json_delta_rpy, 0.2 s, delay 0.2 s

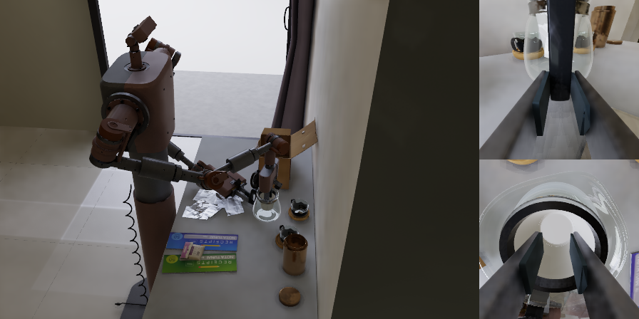R 498 -4 101, 0 0 -100, -27 -96 0, 25. L 411 55 42, 80 -57 -17, -58 -82 1, 19. Camera 534 -1562 1356, -8 82 -56, 99 10 0

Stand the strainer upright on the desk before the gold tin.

{"right": {"position": {"x": 0.0, "y": 0.3, "z": 0.1}, "grip": 0.50}, "left": {"grip": 0.00}}
